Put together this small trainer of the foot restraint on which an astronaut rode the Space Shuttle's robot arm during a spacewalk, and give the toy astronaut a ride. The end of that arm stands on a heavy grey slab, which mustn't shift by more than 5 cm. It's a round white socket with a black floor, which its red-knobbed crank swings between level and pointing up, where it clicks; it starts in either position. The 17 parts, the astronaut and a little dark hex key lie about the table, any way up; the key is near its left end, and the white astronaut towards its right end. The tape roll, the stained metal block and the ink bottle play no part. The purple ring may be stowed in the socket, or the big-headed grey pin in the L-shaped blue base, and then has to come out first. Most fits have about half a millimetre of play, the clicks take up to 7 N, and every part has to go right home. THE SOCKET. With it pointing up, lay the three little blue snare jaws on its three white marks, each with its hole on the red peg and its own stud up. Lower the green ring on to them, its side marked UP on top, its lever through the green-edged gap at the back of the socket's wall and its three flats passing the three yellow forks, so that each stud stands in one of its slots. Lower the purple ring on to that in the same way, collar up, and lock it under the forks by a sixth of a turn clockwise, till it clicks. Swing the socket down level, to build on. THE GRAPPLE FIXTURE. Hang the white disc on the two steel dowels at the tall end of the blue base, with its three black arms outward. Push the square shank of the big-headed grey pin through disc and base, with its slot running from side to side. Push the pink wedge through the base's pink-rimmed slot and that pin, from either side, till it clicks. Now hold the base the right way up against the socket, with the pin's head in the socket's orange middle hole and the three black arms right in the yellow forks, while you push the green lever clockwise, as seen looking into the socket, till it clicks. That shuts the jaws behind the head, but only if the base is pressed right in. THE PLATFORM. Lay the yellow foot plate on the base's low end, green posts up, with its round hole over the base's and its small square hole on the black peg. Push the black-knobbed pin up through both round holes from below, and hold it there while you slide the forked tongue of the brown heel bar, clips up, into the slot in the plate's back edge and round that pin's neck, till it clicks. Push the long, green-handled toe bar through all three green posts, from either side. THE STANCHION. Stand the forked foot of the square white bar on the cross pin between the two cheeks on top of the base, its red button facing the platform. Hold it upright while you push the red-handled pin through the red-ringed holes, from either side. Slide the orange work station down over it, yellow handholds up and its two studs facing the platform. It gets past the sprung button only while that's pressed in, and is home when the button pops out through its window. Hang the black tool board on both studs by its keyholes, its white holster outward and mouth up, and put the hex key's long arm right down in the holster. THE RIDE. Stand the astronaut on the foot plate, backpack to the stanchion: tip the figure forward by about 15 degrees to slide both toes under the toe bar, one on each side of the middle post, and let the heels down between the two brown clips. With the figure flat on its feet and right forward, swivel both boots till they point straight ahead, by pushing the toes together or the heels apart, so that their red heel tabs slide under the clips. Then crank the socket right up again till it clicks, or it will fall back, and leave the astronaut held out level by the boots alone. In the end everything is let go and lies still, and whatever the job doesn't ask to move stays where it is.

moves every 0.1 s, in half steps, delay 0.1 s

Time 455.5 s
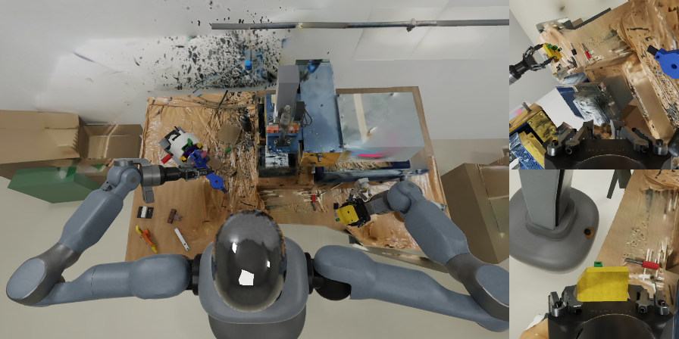C569 R591793310460592498466488593070e637677237 L463749344584547525446570547025e362699244

R472490502495508510490 L521494482508512501500
R482494501496504506490 L513496489506508500500
R482494499494504506490 L513496489504508500500
R474492502495506508490 L515498489506510502500
